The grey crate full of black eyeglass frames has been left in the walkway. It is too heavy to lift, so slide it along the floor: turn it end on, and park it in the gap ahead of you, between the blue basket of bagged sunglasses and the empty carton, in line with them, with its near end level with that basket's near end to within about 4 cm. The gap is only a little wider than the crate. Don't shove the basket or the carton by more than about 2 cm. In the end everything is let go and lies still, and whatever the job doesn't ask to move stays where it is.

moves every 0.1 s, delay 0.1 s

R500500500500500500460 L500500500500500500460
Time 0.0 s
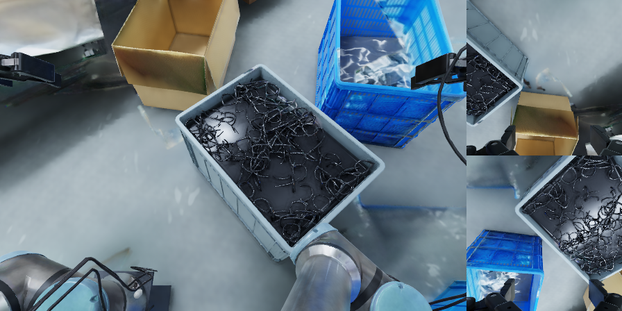C563 R588592329499589545400497503088 L407588332503588548400501504087

R500500500500500500460 L500500500500500500460
R500500500500500500460 L500500500500500500460
hold
R500500500500500500460 L500500500500500500460
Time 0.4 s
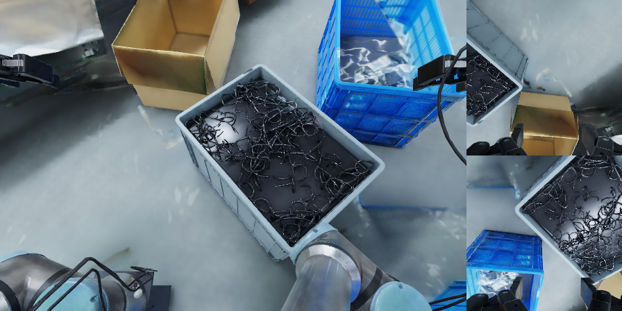C563 R588592329499589545400497503058 L407588332503588548400501504056

R500500500500500500460 L500500500500500500460
R500500500500500500460 L500500500500500500460
R500500500500500500460 L500500500500500500460
R500500500500500500467 L500500500500500500467
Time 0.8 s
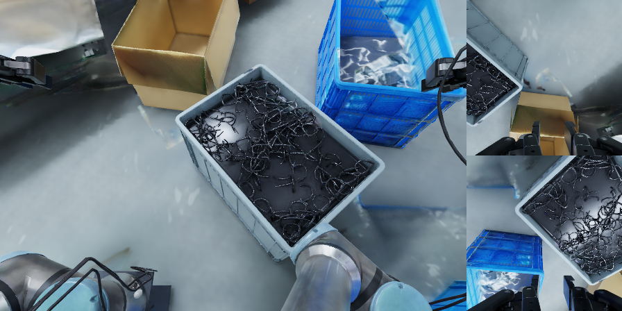C563 R588592329499589545400497503019 L407588332503588548400501504017

R500500500500500500481 L500500500500500500483
R500500500500500500492 L500500500500500500492
R500500500500500500493 L500500500500500500493
hold
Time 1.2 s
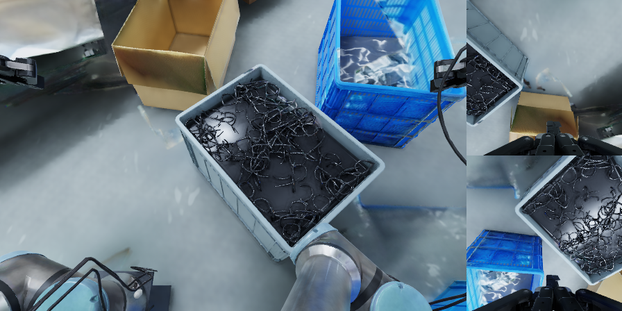C563 R588592329499589545400497503000 L407588332503588548400501504000

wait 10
L502503504499499500500
L507510514497497498500
L516523530495494497500
L526539549491490495500
L536559566488485493500
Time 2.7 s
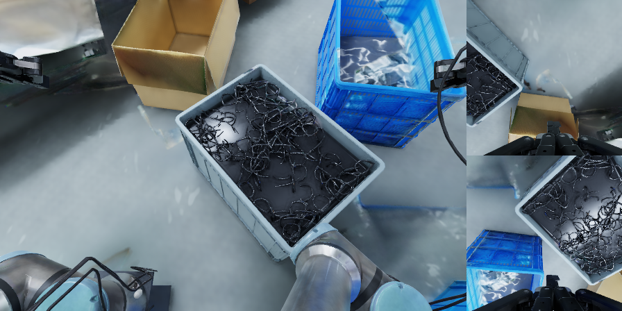C563 R588592329499589545400497503000 L409591336503589545400503501000

L544580578485481492500
L550601586482477491500
L540584567486481493500
L542599566484479493500
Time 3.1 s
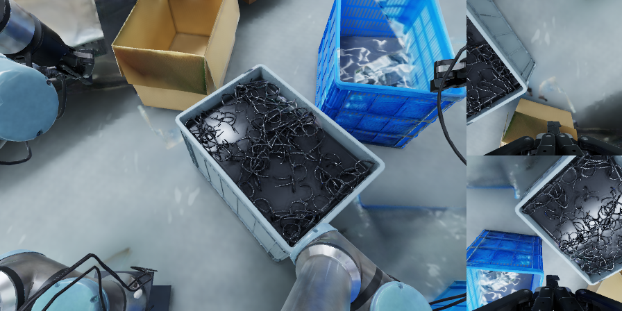C563 R588592329499589545400497503000 L420610355502594534402508484000

L542615562483477494500
L534594548487481496500
L535611546485479496500
L534623541484478497500
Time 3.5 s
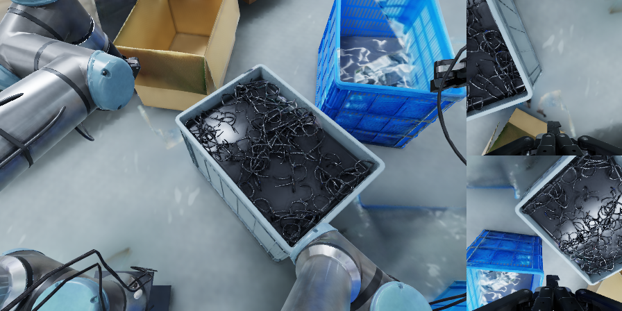C563 R588592329499589545400497503000 L428635368502598522406509466000

L527599530487482498500
L526610526487481498500
L524612519487480499500
L522614514487480500500
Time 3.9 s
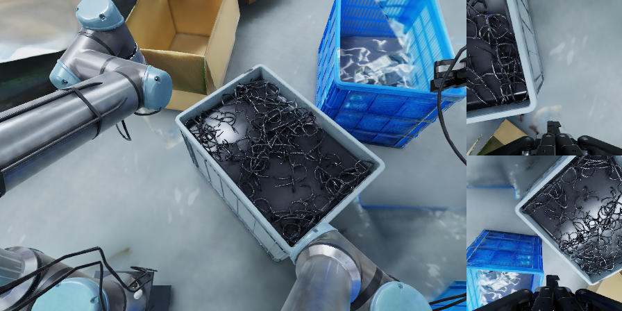C563 R588592329499589545400497503000 L435661376501599511413506451000

L519604508488482500500
L514582504491486500500
L509555502494491500500
L505532501497495500500
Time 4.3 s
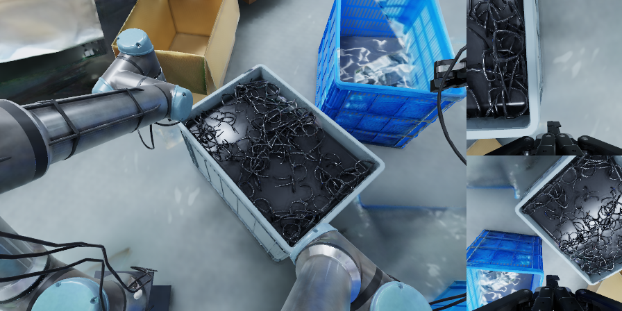C563 R588592329499589545400497503000 L439684378500600501421501438000

L503516501498497500500
L502508501
L502503501
L502501501
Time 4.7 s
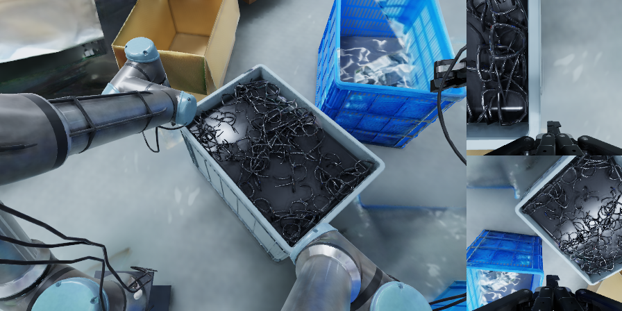C563 R588592329499589545400497503000 L440688378500600500423500436000

hold
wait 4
R504505503499499500500
R515519512497496498500
R531541524493490496500
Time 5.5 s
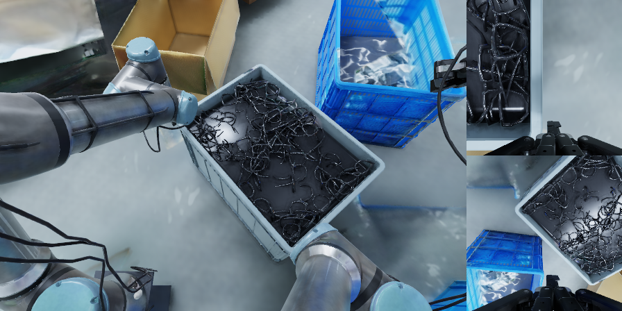C563 R589593329499589545400497503000 L440689378500600499423500436000

R547569538489484494500
R558600548484478492500
R548586540487481493500
R549609542484477493500
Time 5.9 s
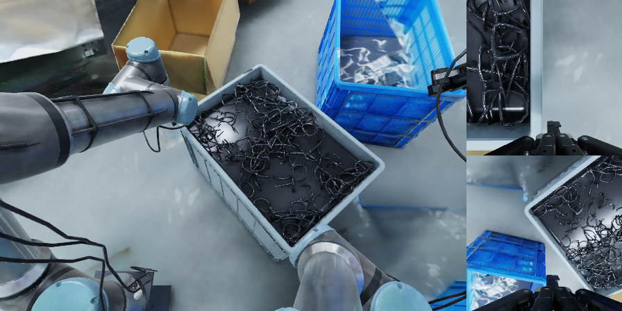C563 R601610338498593536401502490000 L440689378500600499423500436000

R545630540482473492500
R535608530485478494500
R531628527483474494500
R524639520482472494500
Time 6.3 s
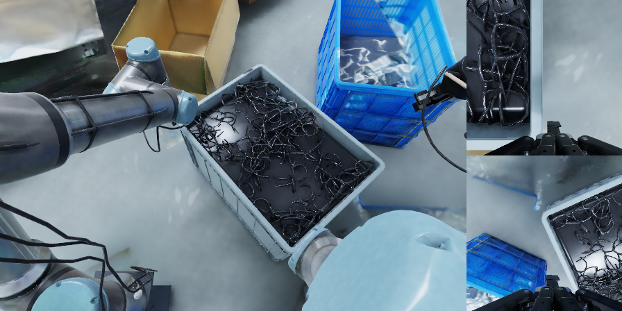C563 R611637347498597523405505470000 L440688378500600500423500436000

R516613514486477495500
R511621507485475496500
R505617501485476496500
R501610496486477497500
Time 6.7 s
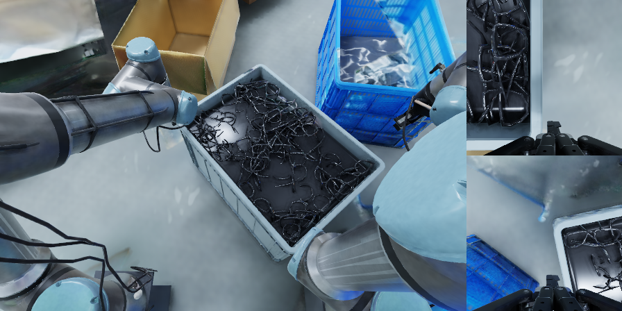C563 R615666351498599510413504450000 L440688378500600500423500436000

R498590494489481498500
R497562494492487499500
R498537496495492499500
R498520497497496499500
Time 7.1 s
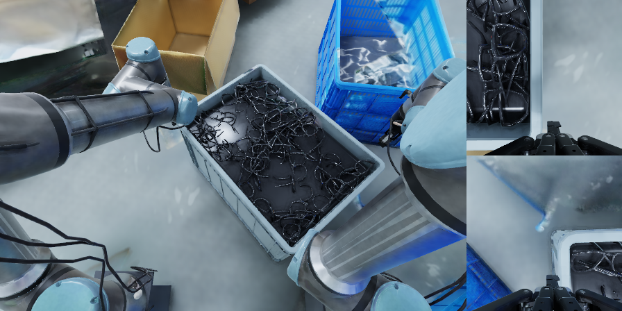C563 R615686349499600501421500438000 L440688378500600500423500436000

R499510499
R499505499
R499502500
hold
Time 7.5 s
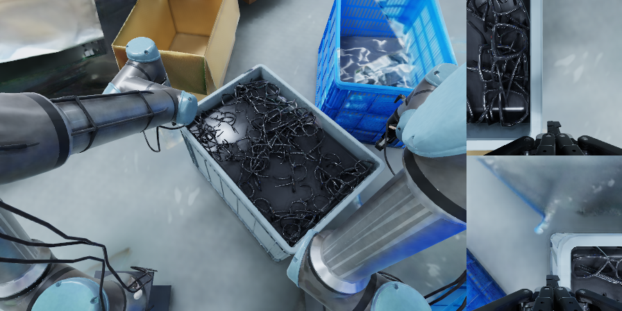C563 R615688349500600500422500437000 L440688378500600500423500436000

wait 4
L500506501
L500512502
L499516503500501500500
R501505500 L499518502
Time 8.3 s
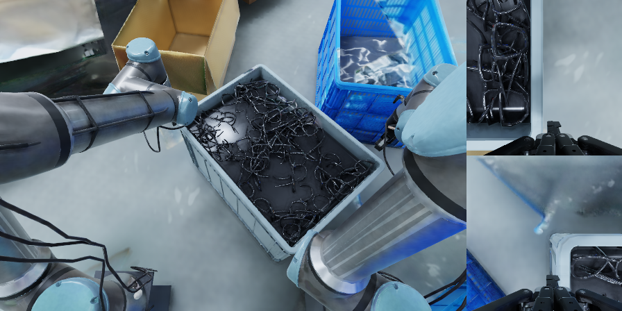C563 R614689349500600499423500437000 L440690378500600500423500436000

R502511499 L499519501
R502515499 L500517500
R502520499 L500517500
R501522499 L500517500
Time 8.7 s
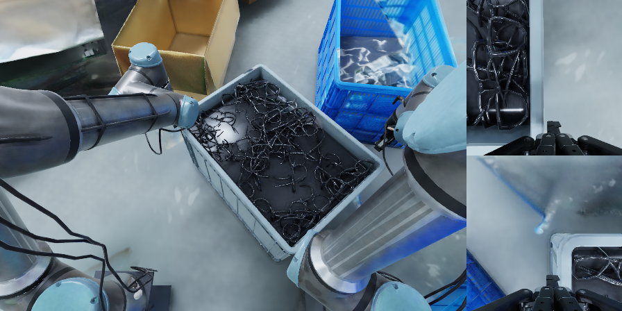C563 R615691349500600500422500437000 L440694379500600500422500437000

R501521499 L501513501
R501520499 L502509502
R498515497 L504506503
R495511495 L505503503
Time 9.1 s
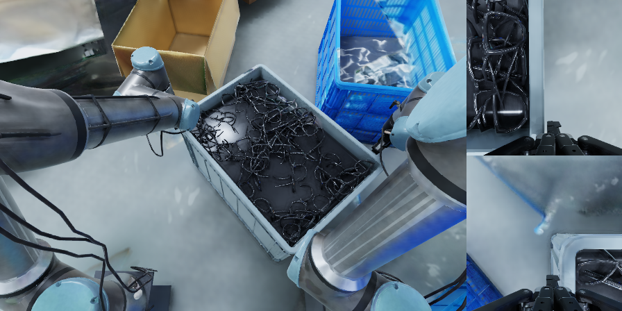C563 R615695349500600500422500437000 L440697379500600500422500437000

R494507495 L505502504
R494504495 L505501504
R495503496 L504501503
R496501497 L504500503
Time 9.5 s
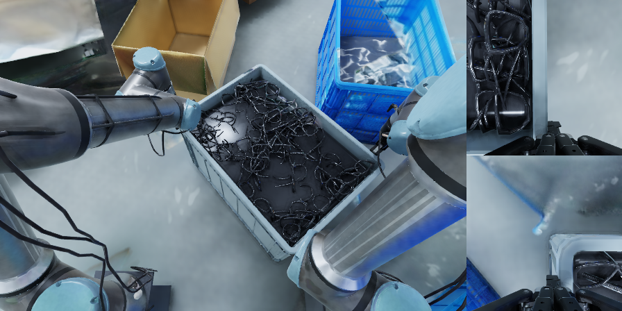C563 R614697348500600499422500437000 L441697380500600500422500437000

R497500498 L503500502
R498500498 L502500502
R498500498501501500500 L502500503
R498500498 L502500503
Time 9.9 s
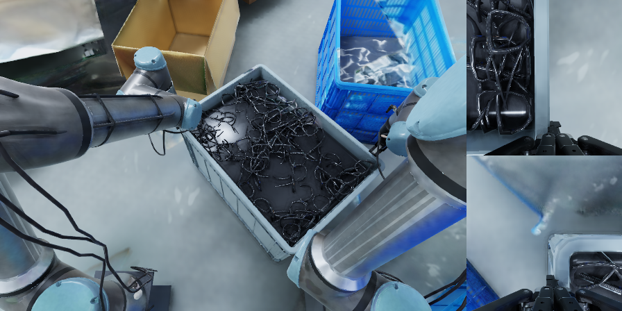C563 R613697347500600500422500437000 L441697380500600499422500437000

R498501497 L502500504
R498501496 L502500505501501500500
R498501495 L503499505
R497501495499501501500 L503499506501502500500
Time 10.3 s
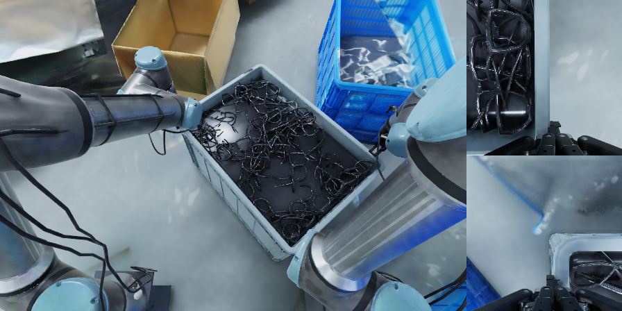C563 R613697347501600501422501438000 L441697380500600499422499437000

R497501494 L503499506
R497502493499502501500 L503499507
R496502492 L503499508500503499500
R496502491499503501500 L503499508
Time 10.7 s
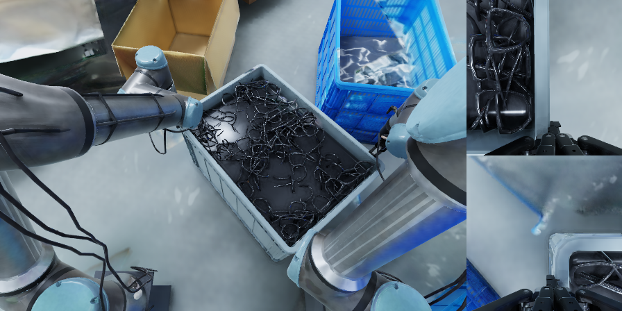C563 R613697346500600500421501438000 L441697381499600500422499438000

R496502491499503501500 L503499509500503499500
R496502491499503501500 L503499509
R496502491 L503499509501503500500
R495502491499503501500 L503499509
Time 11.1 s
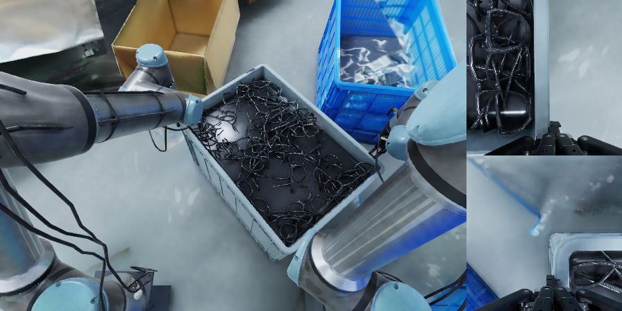C563 R613697345500600500420500440000 L442697383500600499420499440000

R495502490 L503499509501503500500
R495502490 L503499510501503500500
R495502490499503500500 L504499510500503499500
R495502490 L504499510500503499500
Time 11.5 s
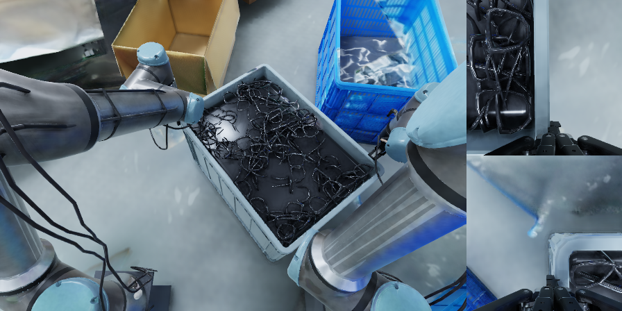C563 R612697343500600500419500442000 L442697385499600500419499441000

R495502491 L504499509
R496502491500503501500 L504499509500503499500
R496502491 L504499509
R495502491 L504499509501503500500
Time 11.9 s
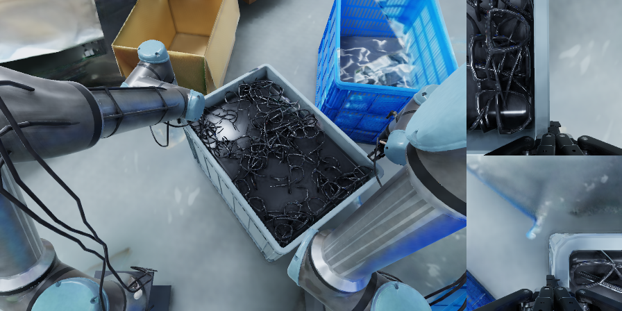C563 R611697341501600500418501443000 L442697387500600499418499443000

R495502491499503501500 L503499509
R495502491 L503499509501503500500
R495502491 L504499509
R495502490499503501500 L504499509500503499500
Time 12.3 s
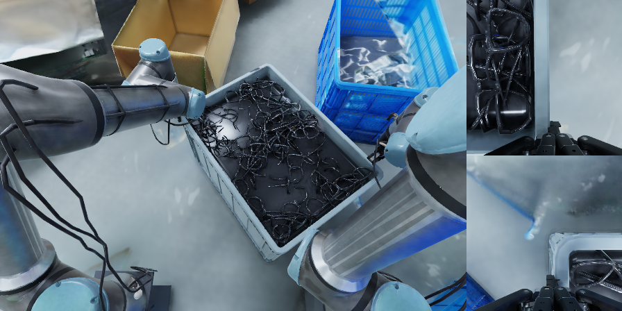C563 R611697340500600500416500445000 L442697388499600500417499445000

R495502490 L504499509
R495502490 L504500509500503499500
R495502491500503501500 L504500509
R495502491 L504500509500503500500
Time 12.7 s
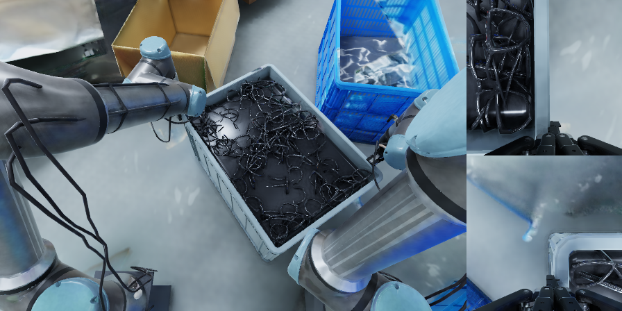C563 R610697338500600500415500447000 L443697390500600499416499446000

R495502492 L504499509
R495502492499503500500 L504499509500503500500
R495502492 L504499509
R495502491 L504499509501503499500
